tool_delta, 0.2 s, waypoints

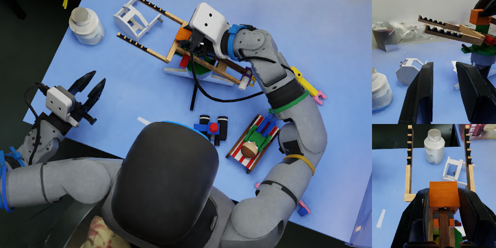R -3 793 359, -79 50 35, 40 -1 92, 27. L -181 818 276, 60 2 80, 80 0 -60, 23. Camera 1008, 0 98 22, 100 0 0

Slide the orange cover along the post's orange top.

R498499497500501501473 L500500500500500500499
